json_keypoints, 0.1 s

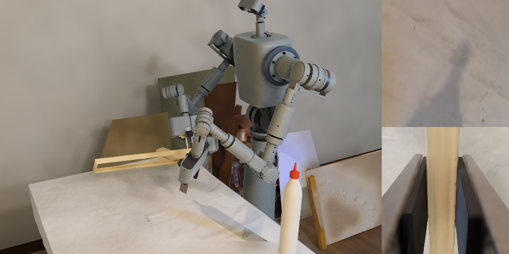R 357 44 107, 3 52 -85, 100 -6 0, 12. L 458 306 115, -2 -48 -88, -73 -60 34, 75. Camera 945 1679 875, -32 -88 -34, -94 34 0
{"right": {"points": [353.0, -18.2, 209.3, 340.6, 45.3, 107.0, 372.8, 43.5, 107.0]}, "left": {"points": [459.8, 362.6, 221.0, 422.9, 277.0, 131.6, 492.3, 334.1, 99.4]}}

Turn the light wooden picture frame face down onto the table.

{"right": {"points": [363.8, -28.7, 207.6, 358.0, 44.9, 112.5, 378.0, 43.7, 112.5]}, "left": {"points": [460.3, 356.4, 221.5, 421.3, 269.5, 134.8, 494.8, 318.1, 103.5]}}
